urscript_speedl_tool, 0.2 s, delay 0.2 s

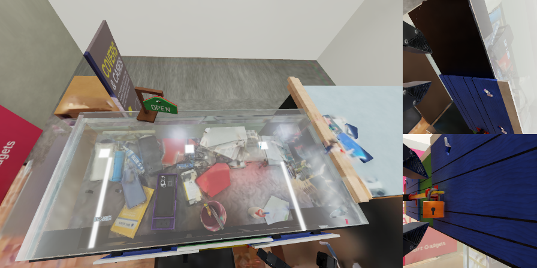R 248 593 -104, -81 -1 58, -1 100 0, 65. L -291 542 -176, 42 57 70, 86 0 -51, 43. Camera 656, 6 86 50, 100 -7 0

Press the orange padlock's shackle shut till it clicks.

speedl(in_tool([-0.011, -0.008, -0.046, 0.00, 0.00, 0.00]), a=5) # right
rq_move(91) # right
speedl(in_tool([0.000, 0.000, 0.000, 0.00, 0.00, 0.00]), a=5) # left
rq_move(145) # left
